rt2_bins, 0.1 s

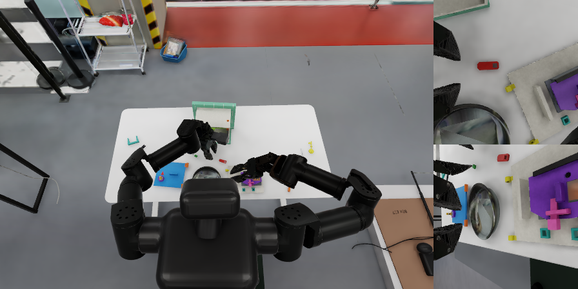R 335 -88 128, 2 71 -70, -100 3 0, 20. L 478 6 64, -9 -23 -97, -93 37 -1, 34. Camera -122 -30 1256, 49 1 -87, 1 -100 -1

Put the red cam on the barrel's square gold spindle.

0 128 128 128 128 128 128 200 129 126 128 129 129 131 165
